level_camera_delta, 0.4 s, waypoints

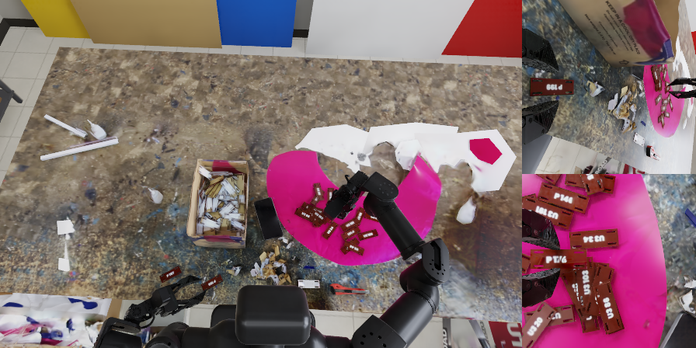R 294 1240 390, -8 99 -8, -71 0 70, 27. L -214 1227 110, 72 56 41, 49 0 -87, 38. Camera 1280, 0 91 41, 100 0 0

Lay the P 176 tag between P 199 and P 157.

R498497500500500501487 L500500500500500500502
